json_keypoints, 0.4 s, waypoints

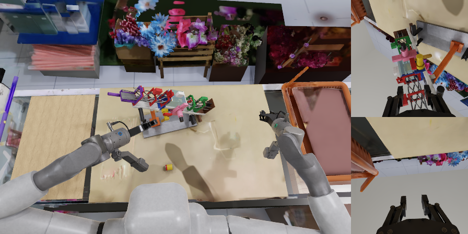R 429 -427 246, 70 -8 -71, 12 99 1, 28. L 371 48 311, 54 -55 -64, -5 74 -67, 39. Camera 41 -40 1125, 40 -1 -92, -3 -100 -1
{"right": {"points": [345.7, -417.7, 331.3, 426.7, -450.5, 245.6, 432.2, -403.1, 245.9]}, "left": {"points": [306.0, 113.4, 387.8, 369.1, 69.8, 290.9, 372.3, 26.2, 330.7]}}

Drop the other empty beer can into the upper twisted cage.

{"right": {"points": [345.8, -417.7, 331.1, 426.7, -450.7, 245.4, 432.3, -403.2, 245.7]}, "left": {"points": [295.5, 110.3, 379.4, 358.4, 66.2, 282.6, 357.4, 21.0, 320.5]}}
